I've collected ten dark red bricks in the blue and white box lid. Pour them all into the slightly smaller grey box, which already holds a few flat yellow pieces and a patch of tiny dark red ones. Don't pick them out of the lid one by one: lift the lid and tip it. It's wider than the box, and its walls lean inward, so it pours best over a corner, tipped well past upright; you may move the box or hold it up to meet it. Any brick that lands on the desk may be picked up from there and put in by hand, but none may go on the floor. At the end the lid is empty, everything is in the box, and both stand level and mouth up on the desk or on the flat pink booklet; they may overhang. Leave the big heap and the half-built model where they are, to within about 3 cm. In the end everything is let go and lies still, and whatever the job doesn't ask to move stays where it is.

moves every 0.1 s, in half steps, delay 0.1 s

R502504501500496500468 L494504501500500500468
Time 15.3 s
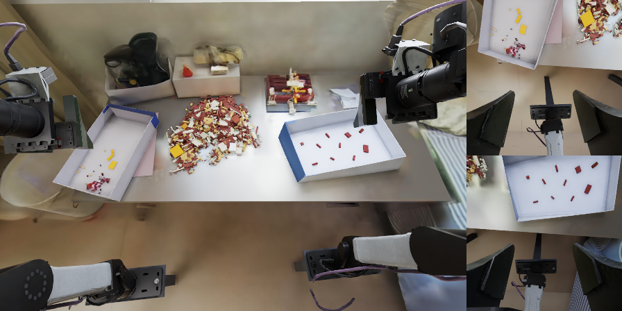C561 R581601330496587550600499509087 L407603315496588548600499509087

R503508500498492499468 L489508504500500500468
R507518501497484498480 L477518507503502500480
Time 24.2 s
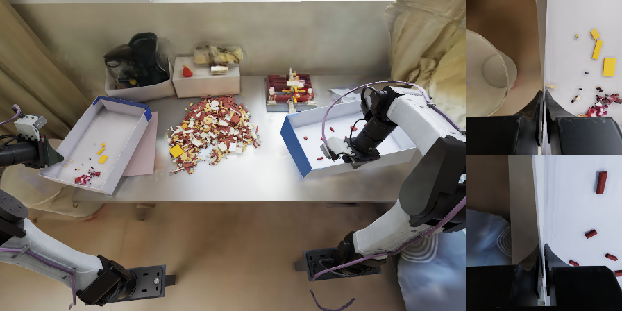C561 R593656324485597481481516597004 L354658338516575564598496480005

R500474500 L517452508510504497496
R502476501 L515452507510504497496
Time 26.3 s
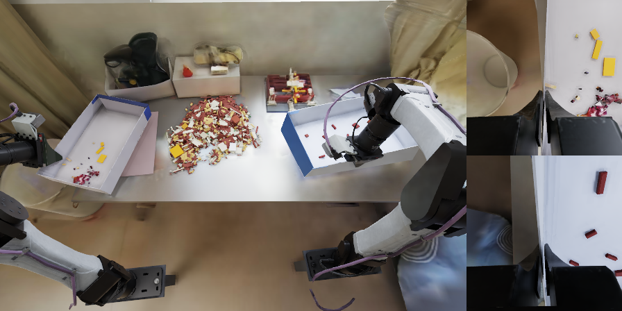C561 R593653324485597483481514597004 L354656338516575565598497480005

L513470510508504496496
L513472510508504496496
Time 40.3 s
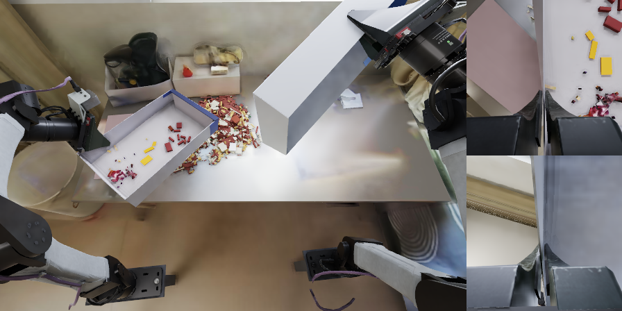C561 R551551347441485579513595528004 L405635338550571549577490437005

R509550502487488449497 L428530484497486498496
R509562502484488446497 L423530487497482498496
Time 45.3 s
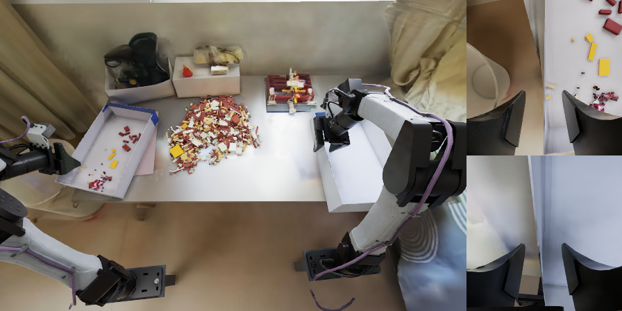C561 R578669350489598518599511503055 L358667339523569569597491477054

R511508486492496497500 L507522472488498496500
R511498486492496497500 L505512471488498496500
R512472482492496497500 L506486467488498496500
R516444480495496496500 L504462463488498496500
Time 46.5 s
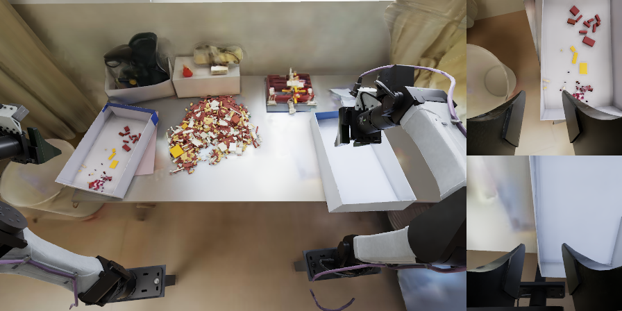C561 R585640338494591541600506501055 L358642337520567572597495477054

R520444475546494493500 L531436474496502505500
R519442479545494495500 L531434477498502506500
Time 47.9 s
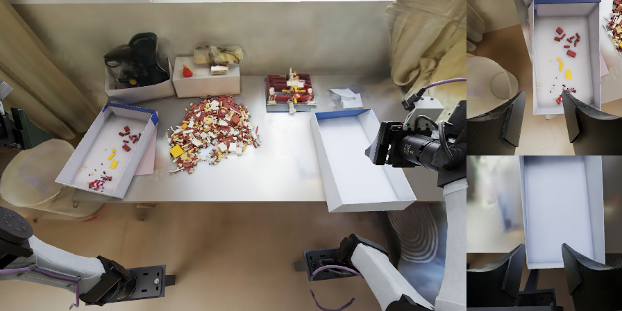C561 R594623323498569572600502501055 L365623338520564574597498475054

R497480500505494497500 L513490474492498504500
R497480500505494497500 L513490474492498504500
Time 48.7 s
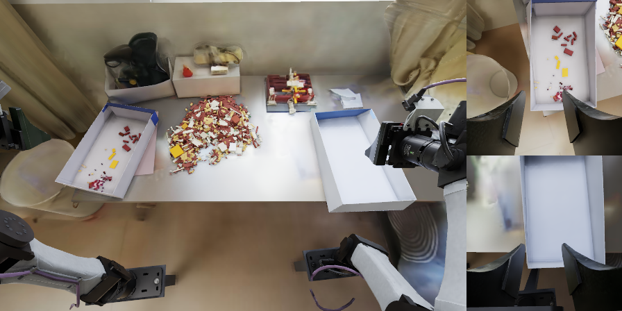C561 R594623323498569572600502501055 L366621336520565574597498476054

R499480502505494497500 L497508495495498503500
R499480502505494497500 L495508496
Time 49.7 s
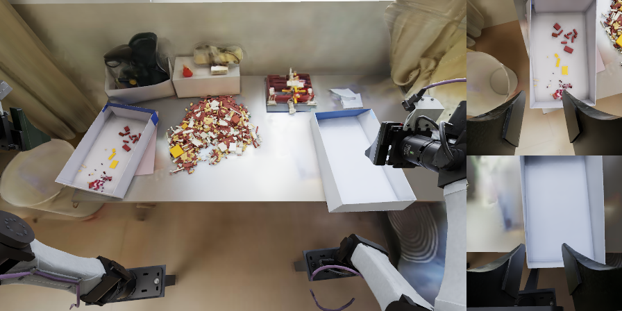C561 R594623323498569572600502501055 L366621335518567572597499477054

R496480502505494497500 L498504499
R498480503505494497500 L498504499
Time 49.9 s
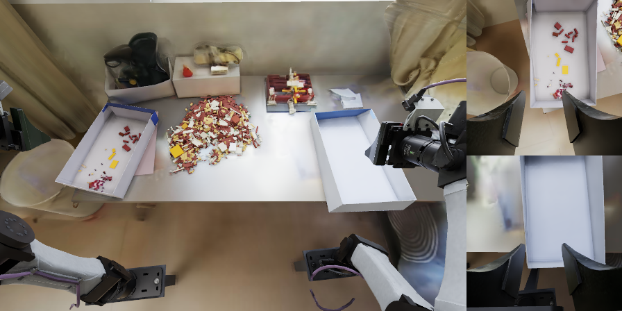C561 R594623323498569572600502501055 L366621335518567572597499477054

R498484503505494497500 L500504500
R496486502504494498500 L501504498
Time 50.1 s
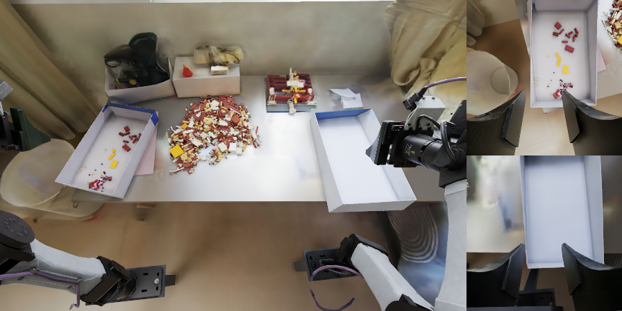C561 R594622323498569573600502501055 L366621335518567572597499477054

R497488500504494498500 L501504498
R496488502504494498500 L500504500
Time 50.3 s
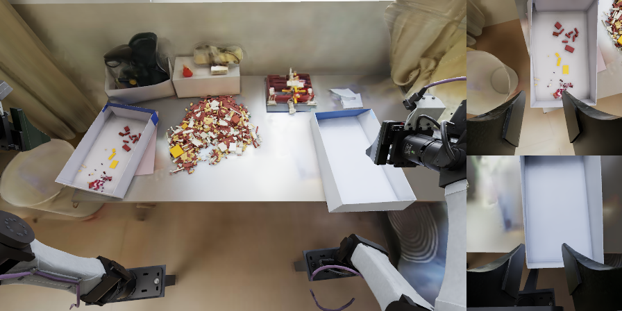C561 R594622323498569573600502501055 L366621335518567572597499477054

R497488500504496498500 L500504500
R497488500504496498500 L500506500
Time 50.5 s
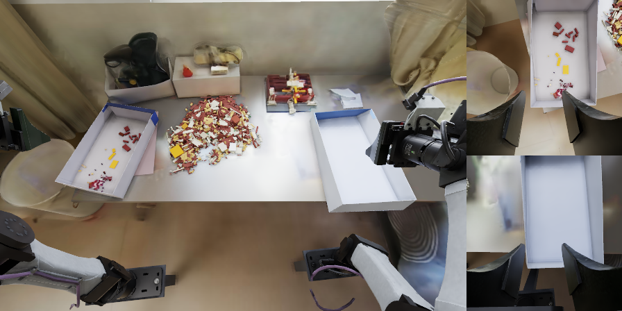C561 R594622323497569573600502502055 L366621335518567572597499477054

R497488500504496498500 L500506500
R497488500504496498500 L500506500
R497488500504496498500 L500506500
R497488500504496498500 L500506500
R497488500 L500506500
R499490502 L500504500
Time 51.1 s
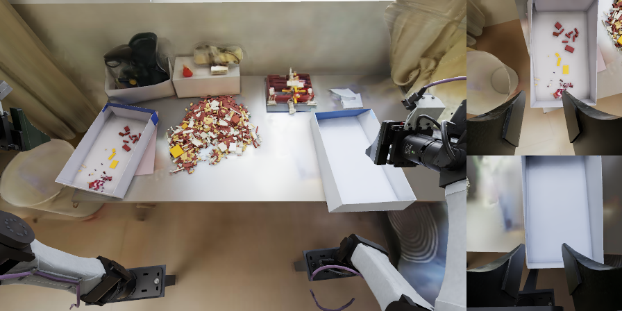C561 R594622323497568573600501503055 L366621335518567572597499477054

R500494500 L500506500
L500504500
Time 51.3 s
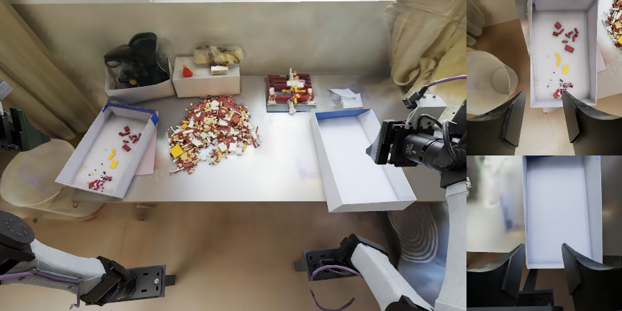C561 R593621323497567574600501504055 L366621335518567572597499477054

L500504500
hold
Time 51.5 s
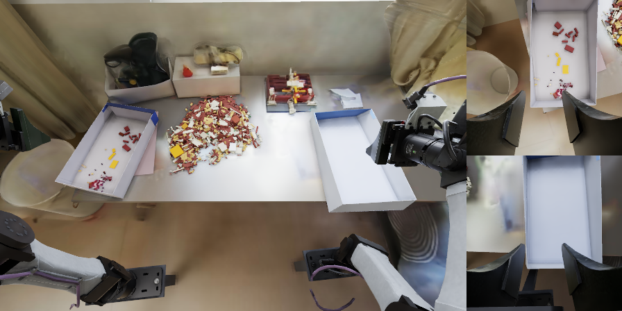C561 R593621323497567574600501504055 L366621335518567572597499477054

hold
hold
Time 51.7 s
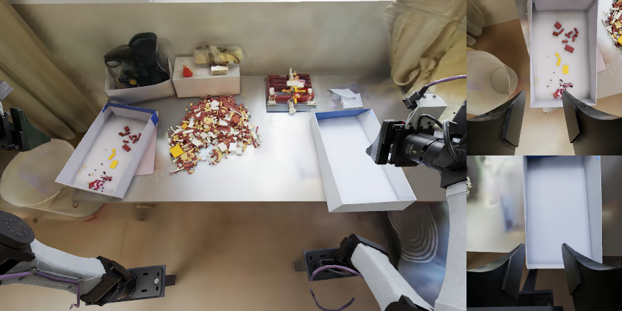C561 R593621323497567574600501504055 L366621335518567572597499477054

hold
hold
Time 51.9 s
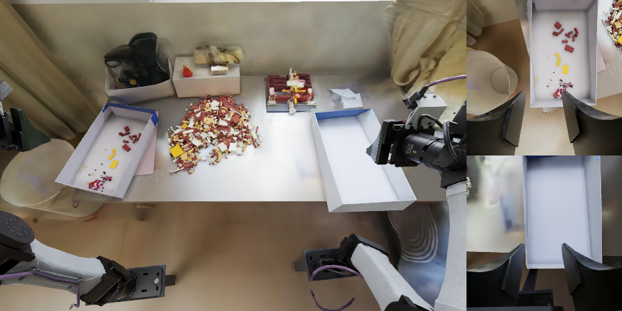C561 R593621323497567574600501504055 L366621335518567572597499477054

hold
hold
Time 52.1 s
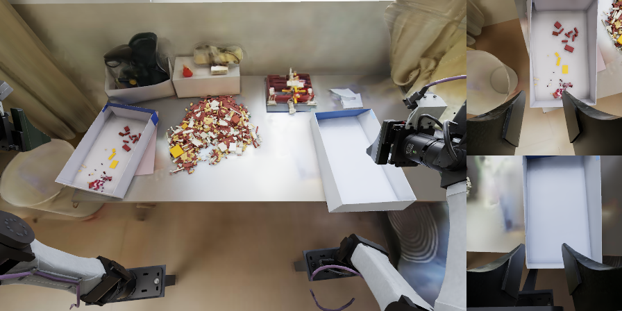C561 R594621323497567574600501504055 L366621335518567572597499477054

hold
hold
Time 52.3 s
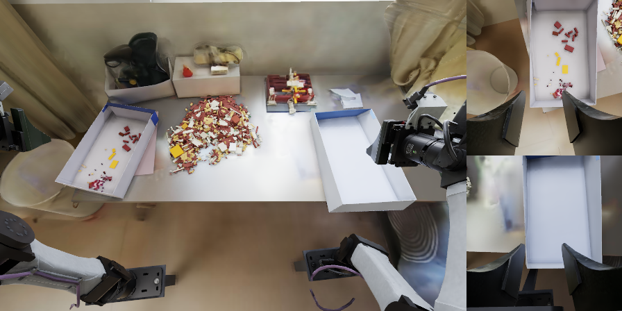C561 R594621323497567574600501504055 L366621335518567572597499477054

hold
hold
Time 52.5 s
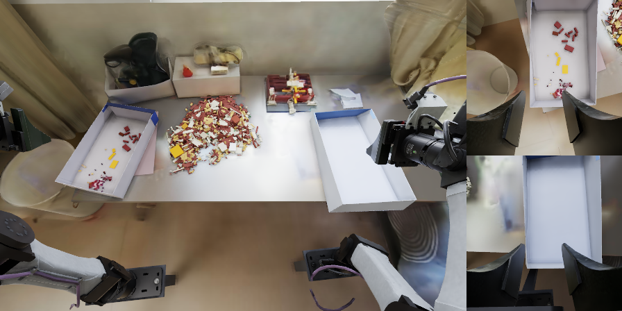C561 R594621323497567574600501504055 L366621335518567572597499477054

done
